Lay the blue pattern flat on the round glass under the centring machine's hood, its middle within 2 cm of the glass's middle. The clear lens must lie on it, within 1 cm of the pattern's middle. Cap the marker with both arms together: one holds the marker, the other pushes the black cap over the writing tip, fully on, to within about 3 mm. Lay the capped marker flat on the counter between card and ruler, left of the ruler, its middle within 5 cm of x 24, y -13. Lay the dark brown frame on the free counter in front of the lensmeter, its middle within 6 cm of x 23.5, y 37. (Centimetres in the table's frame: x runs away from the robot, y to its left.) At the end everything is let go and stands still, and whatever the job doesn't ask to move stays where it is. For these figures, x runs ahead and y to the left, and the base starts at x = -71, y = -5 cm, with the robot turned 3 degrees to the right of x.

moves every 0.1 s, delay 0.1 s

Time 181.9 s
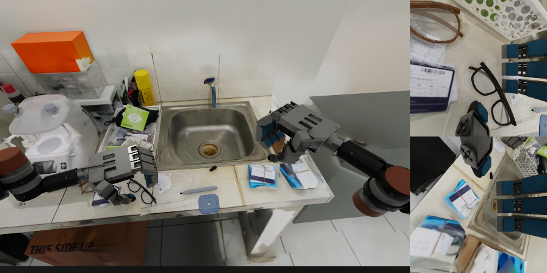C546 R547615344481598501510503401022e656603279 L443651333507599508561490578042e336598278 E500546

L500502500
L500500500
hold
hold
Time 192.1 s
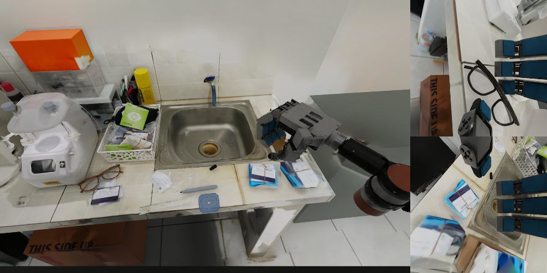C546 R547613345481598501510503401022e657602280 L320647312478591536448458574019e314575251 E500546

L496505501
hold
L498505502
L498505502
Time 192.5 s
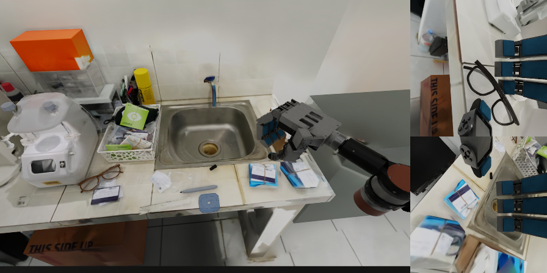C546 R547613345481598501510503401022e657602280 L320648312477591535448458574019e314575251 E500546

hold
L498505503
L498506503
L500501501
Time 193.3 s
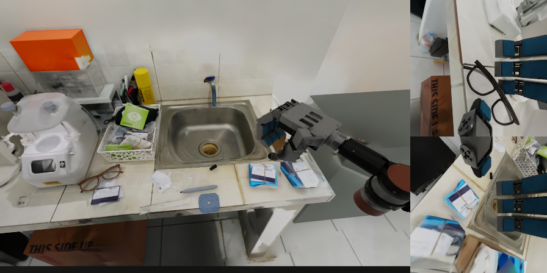C546 R547613345481598501510503401022e657602280 L319648312476591535448458574019e314575251 E500546

hold
L500505503
L500505503
hold
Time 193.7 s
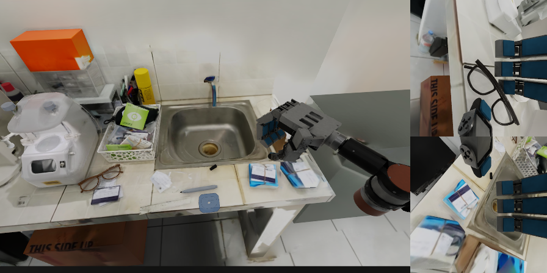C546 R547613345481598501510503401022e657602280 L319647311477591535448458574019e314575251 E500546

L500505503
L500505503
hold
L500505503
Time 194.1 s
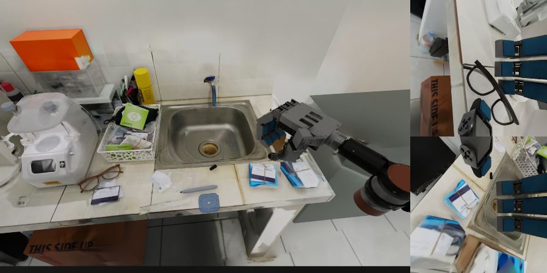C546 R547613345481598501510503401022e657602280 L319647311477591535448458574019e314574251 E500546

L500505504
hold
L499504503
L499504503
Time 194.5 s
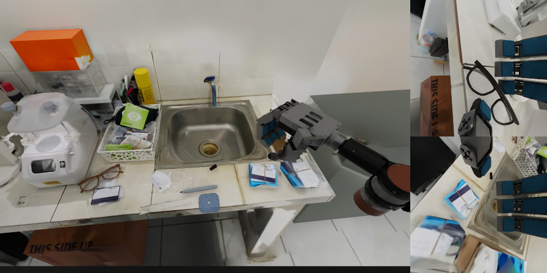C546 R547613345481598501510503401022e657602280 L319648312477591535448458574019e314575251 E500546

L497503502
hold
L499505503
L499505503
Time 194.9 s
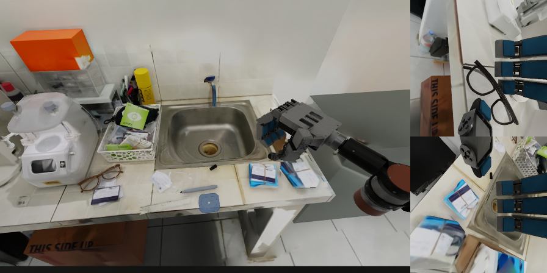C546 R547613345481598501510503401022e657602280 L319648312477591535448458574019e314575251 E500546

L500503503
hold
L499502501
L499503502
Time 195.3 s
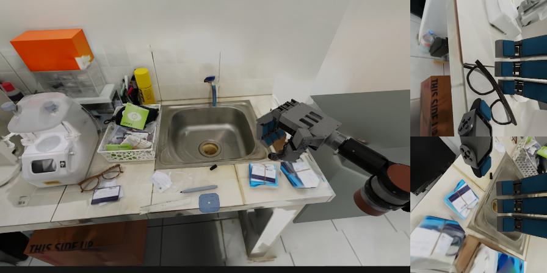C546 R547613345481598501510503401022e657602280 L320648312477591535448458574019e314575251 E500546

L499503502
hold
hold
hold
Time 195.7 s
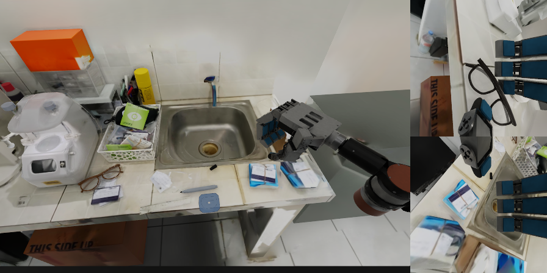C546 R547613345481598501510503401022e657602280 L319648312476591535448458574018e314575251 E500546

hold
L500499500499500501520
L500499500499500501520
L500498500500500500509
L500498500
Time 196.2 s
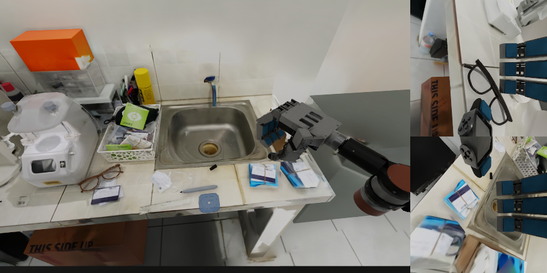C546 R547613345481598501510503401022e657602280 L319648312475591535449458575033e314574251 E500546

hold
hold
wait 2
L501489499
L501478498
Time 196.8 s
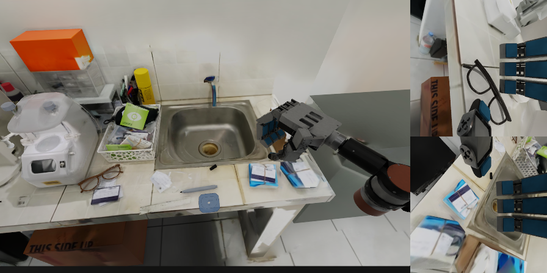C546 R547613345481598501510503401022e657602280 L320646312476591534449458575035e314572250 E500546

L503477495
L506480491
L503490494
L500498499
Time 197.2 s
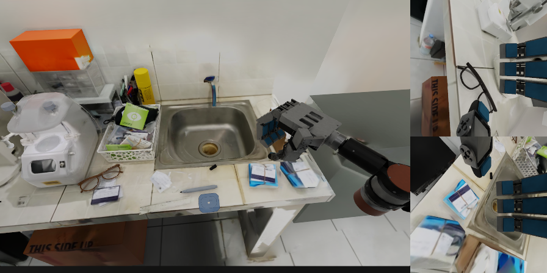C546 R547613345481598501510503401022e657602280 L321638309476591535449458575035e313565248 E500546

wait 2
B500495500
B500490501
B500485501
B500481500
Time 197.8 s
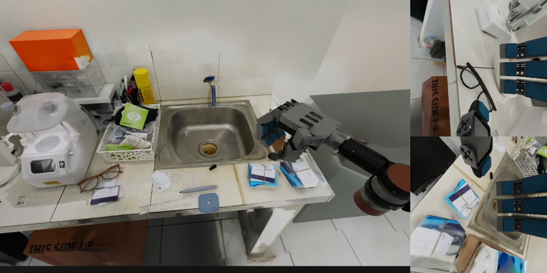C546 R548613345481598501510503401022e658602280 L322638309476591535449458575035e314565247 E500546

B499480500
B499479500
B499479500
B499479500
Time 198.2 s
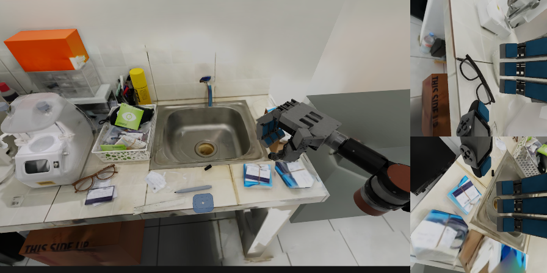C546 R546612343481598501510503401022e656601278 L320637308476591535449458575035e312564246 E500546

B499479500
B499479500
B499479501
B499479501
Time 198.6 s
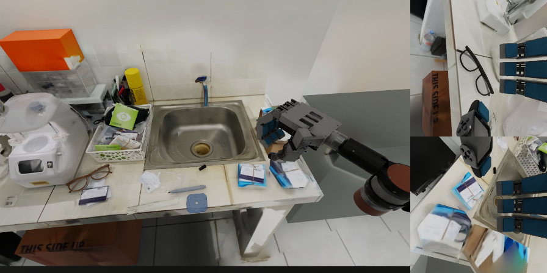C546 R548613346481598501511503401022e659602282 L323638308475591534448458574035e315565245 E500546

B499479500
B499479500
B499479500
B499479500
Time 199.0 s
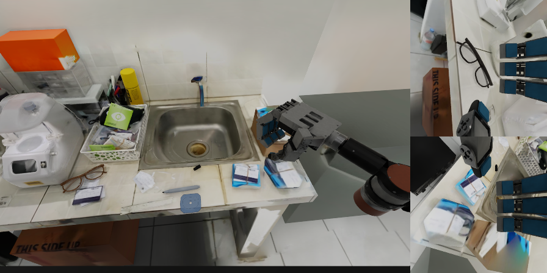C546 R550612345481598501510503401022e660601280 L324638310476591535449458575035e316565248 E500546

B499479500
B499479500
B499484500
B499489500
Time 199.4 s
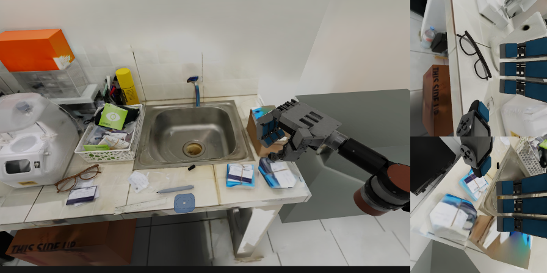C546 R550612346481598501511503401022e660601283 L325637309475591534448458574035e316564247 E500546

B499494500
hold
hold
hold
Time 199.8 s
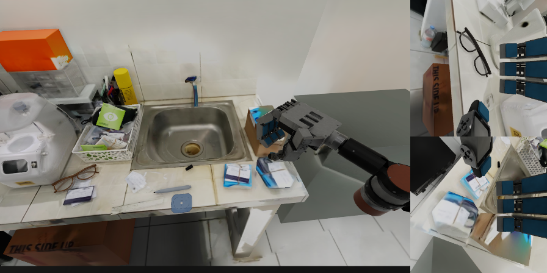C546 R547611346481598501511503401022e657600282 L321636309475591534448458574035e313564248 E500546

hold
L503500501e500502501
L513501503501503501500e501506503
L526502506503506503500e502512506
L537503508504507504500e503517509
L545501509505508504500e504519512
